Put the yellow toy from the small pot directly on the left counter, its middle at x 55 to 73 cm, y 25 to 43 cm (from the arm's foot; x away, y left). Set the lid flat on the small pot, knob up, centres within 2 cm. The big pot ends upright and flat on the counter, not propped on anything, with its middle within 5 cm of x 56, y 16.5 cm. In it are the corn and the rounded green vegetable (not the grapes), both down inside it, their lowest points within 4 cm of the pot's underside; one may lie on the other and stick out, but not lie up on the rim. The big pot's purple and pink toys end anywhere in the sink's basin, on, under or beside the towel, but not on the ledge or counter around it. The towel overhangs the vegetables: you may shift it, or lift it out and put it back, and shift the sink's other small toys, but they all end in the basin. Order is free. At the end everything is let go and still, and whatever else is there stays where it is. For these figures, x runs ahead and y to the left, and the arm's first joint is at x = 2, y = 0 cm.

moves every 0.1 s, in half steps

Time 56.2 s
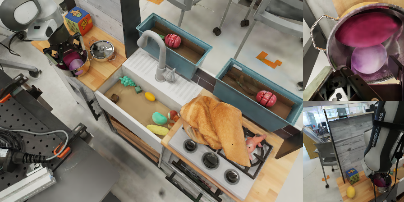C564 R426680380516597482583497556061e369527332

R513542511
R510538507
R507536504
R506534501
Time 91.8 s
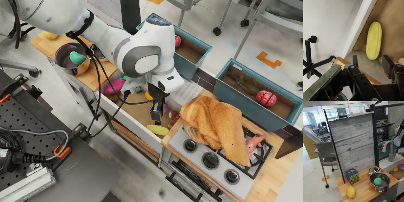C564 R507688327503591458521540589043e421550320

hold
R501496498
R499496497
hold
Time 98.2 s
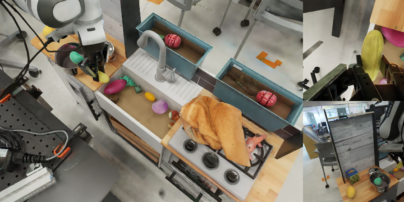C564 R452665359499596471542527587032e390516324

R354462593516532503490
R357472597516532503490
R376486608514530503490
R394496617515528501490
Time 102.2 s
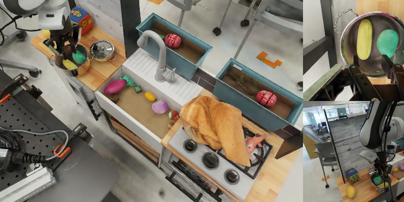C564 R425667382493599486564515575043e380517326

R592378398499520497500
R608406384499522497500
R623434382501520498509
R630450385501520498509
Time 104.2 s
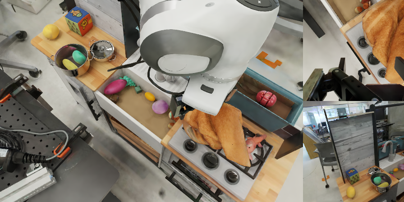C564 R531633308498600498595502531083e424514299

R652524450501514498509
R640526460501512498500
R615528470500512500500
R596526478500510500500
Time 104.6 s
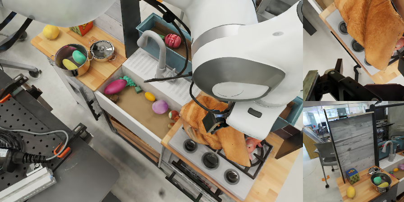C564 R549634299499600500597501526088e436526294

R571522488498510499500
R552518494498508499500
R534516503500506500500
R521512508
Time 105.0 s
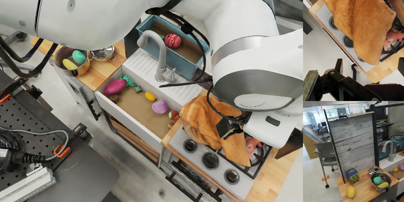C564 R556635297500600499597500524088e440533291

R513510509
R510510507
R508508506
R507510504
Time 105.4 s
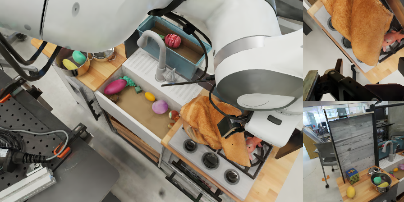C564 R557636298500600500597500523088e441535290

R505508503
R504506500
R503504499
hold
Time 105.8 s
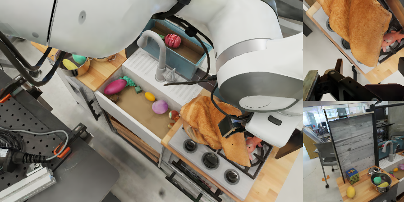C564 R557637298500600500598500522088e442536290

hold
hold
hold
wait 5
R516522499497498501500
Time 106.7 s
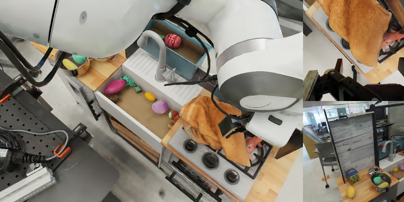C564 R558637298500600500598500522088e442538289

R533546501497496501500
R535548502
R533570496499494497500
R527584495499492497500
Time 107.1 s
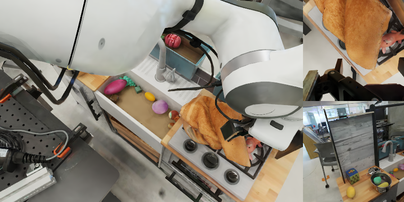C564 R560644298498600499597502523088e445545287

R521572499499494497500
R520568501500494496500
R516560503500494496500
R515548505501494494500
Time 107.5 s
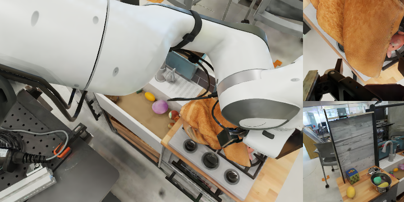C564 R560653297497600498597503525088e447552285

R515544505503496495500
R513538506503496495500
R513534506503496495500
R513532506503496495500
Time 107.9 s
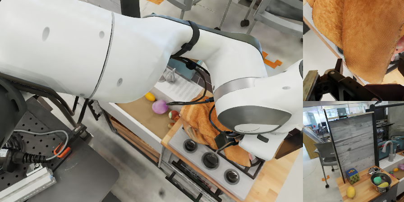C564 R560658296497600498597503525088e447555284

R513524506503498495500
R509520504503498495500
R505518504503498495500
R500518504503498495500
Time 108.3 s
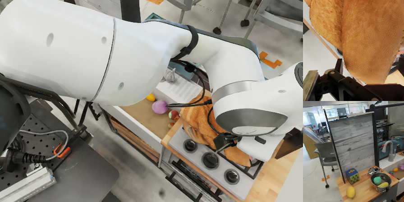C564 R560661296497600498597503525088e447557284

R496520503503498495500
R495518502
R495512502
R496508505
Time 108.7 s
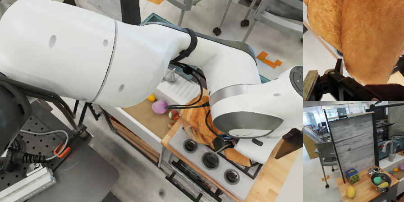C564 R560662296498600498597502525088e447557284

R496504507
R496504507502496496460
R497502505502496496460
R494502504501498498460
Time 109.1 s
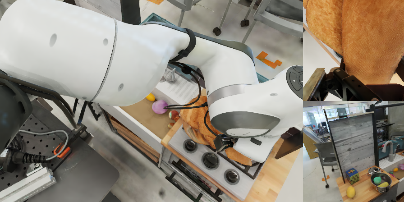C564 R560663297500600499597501526074e447557285

R494500499500498500460
R495498497500500500460
R495498496500500500460
R497498496500500500460
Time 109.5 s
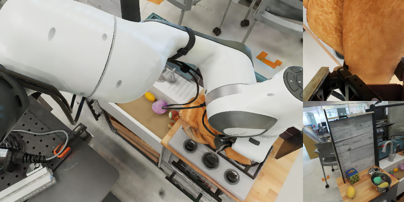C564 R559663297500600499596500526068e447555286

R497500496499500502460
hold
hold
hold
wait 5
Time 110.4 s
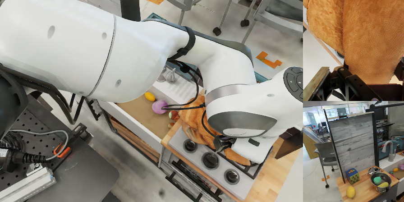C564 R559663296500600499596501526068e446555286

hold
hold
R504500502
R506500501
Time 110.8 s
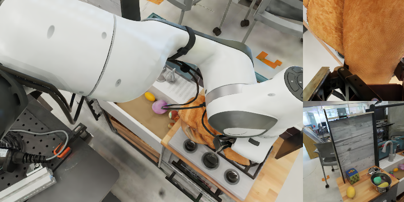C564 R558663297499600499596501526067e446555286

R506500501
R505502498
R504504495
R504504495
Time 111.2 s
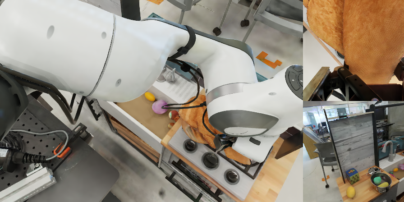C564 R559662297499600499596501527067e447555286

R504504497
hold
hold
hold
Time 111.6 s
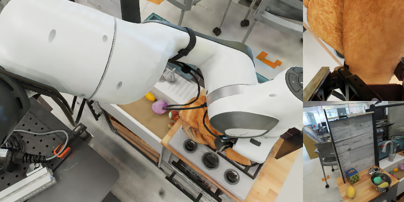C564 R559663297499600499596501527067e447556285

hold
hold
R490474497
R484448497
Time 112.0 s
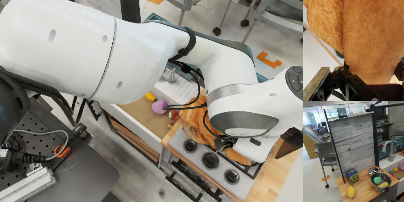C564 R560662296500600499596501526067e446555286

R442434514500488500490
R396426534500476500490
R355442565502462501490
R325460584501452503490
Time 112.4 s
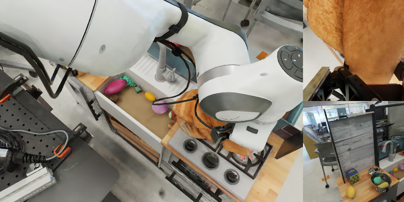C564 R555655301501600498594499534067e443545291

R315478596500448504490
R318488598500446504490
R321496602503450504490
R326500604504456502490
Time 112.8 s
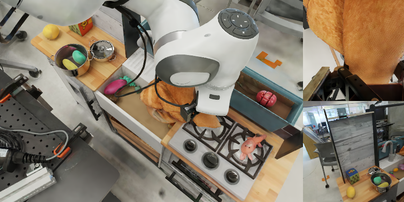C564 R532655321500600497581501559067e430530304

R342512609504468502490
R357522615504478502490
R386550596504486500490
R413574573503494499490
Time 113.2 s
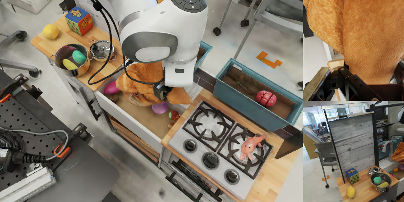C564 R514660340499600498573502568067e422527311

R447592536
R472606511
R488600497
R495588497
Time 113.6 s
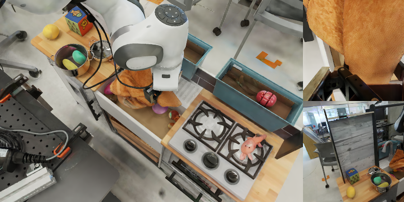C564 R509673342499600497573503568067e422533314

R499570502505502498490
R499556506506502496490
R500548509506500496490
R499546511506500496490
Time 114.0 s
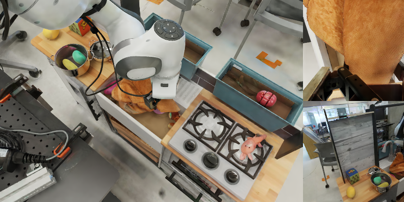C564 R509683342499600497573503568067e425541315

R499546511505500498490
R498548508505500498490
R493544501505500498490
R486540497506500496490
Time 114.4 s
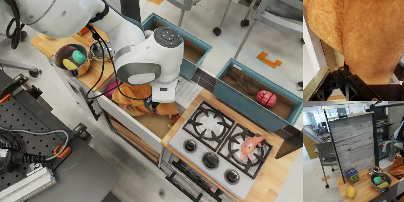C564 R508689342499600497573503568067e426545315

R487526498506500496490
R490516502505500498490
R492508503
R491504505
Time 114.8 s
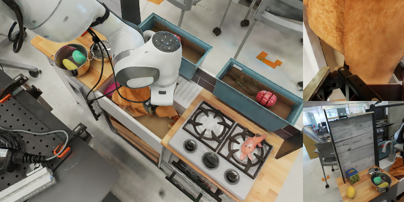C564 R508692341499600497574503567067e426547315

R491504505505498498521
R491504505505498498521
R492502503504498497521
R493500496503498499515
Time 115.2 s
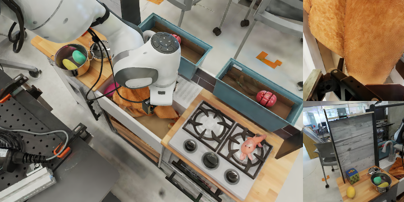C564 R508692342500600499574501568082e426547315

R492498494500498500506
R495496493
R495494496
R496492498
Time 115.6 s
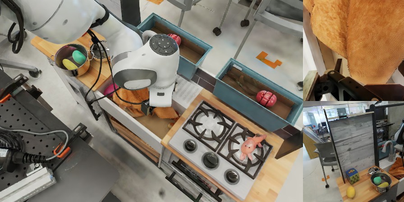C564 R507693342500600499573501568088e426547315

R496492498
R498492499
R497492501
R497494501
R497496501
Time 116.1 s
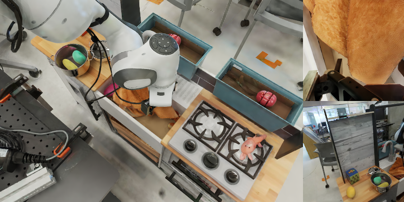C564 R507692342500600499573500568088e426546315

hold
hold
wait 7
R496474494
R491448491
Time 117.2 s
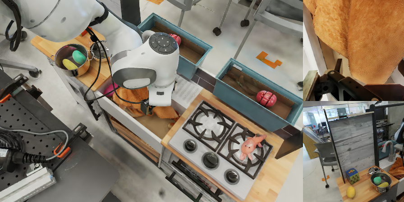C564 R507692342500600499573501568088e426546315

R483410485
R475380479
R468354469
R465338458
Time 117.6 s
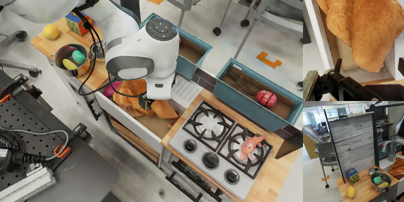C564 R506676340501600499573500568088e422532314

R460342440
R457350428
R458374422
R460392422
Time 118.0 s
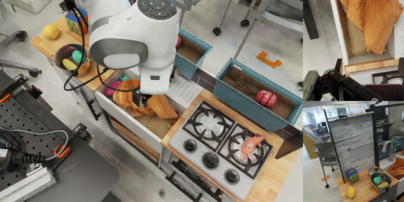C564 R502655332500600499573500568088e416514308

R468414433
R478430445
R496448467
R512460484
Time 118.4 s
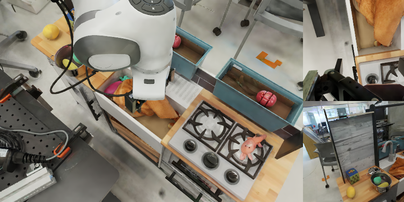C564 R499647324499600499573501568088e412505303

R519474494
R517484497
R516490499
R514492498
R516492499
R516492499
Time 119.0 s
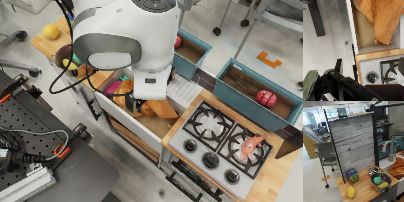C564 R500644323499600499573501568088e411504302

R515492501
R512492503
R509496504
R505500504
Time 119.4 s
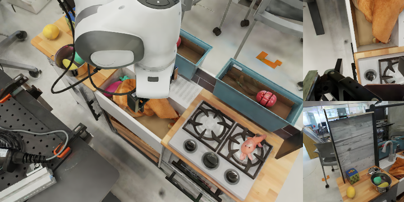C564 R501643323500600499573501568088e411504302

hold
hold
R501504498
R501504498
R501504498
R501504498
R501504498
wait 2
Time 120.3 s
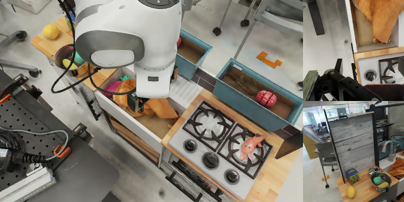C564 R501643323500600499573501568088e411504302

hold
hold
hold
hold
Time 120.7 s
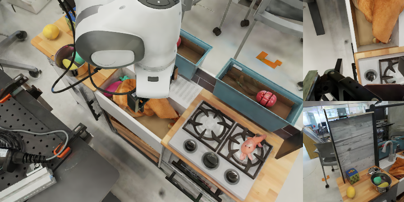C564 R501643323500600499573501568088e411504302

hold
hold
hold
hold
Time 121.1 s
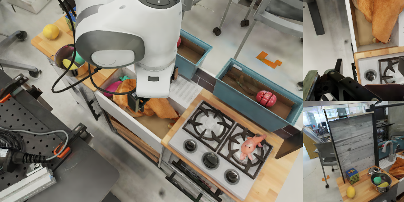C564 R501643323500600499573501568088e411504302

hold
hold
hold
hold
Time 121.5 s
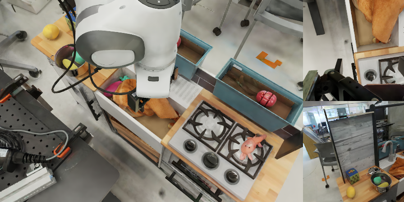C564 R501643323500600499573501568088e411504302

done
